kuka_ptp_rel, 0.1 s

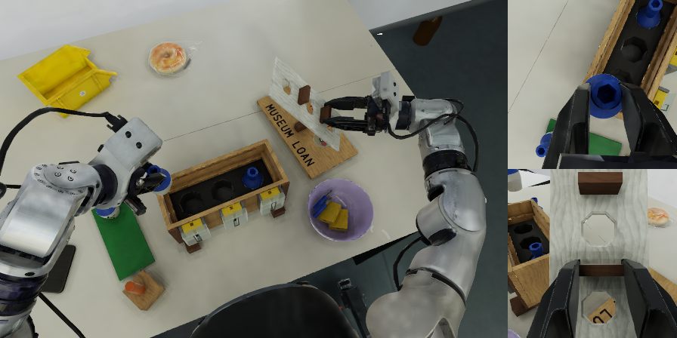R joints -55 -65 40 57 69 -11 85, 360 -239 185, 49 85 -18, 87 -49 1, 32. L joints -98 66 -53 -5 -63 75 -39, 333 83 218, 34 -50 -80, -89 -45 -10, 21. Camera 82 8 688, 40 -14 -91, -34 -94 0

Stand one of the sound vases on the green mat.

R: GRIP(0.0)
L: PTP_REL {A1 5.29, A2 3.12, A3 2.46, A4 -1.03, A5 -2.74, A6 -1.12, A7 4.12}
L: GRIP(15.0)
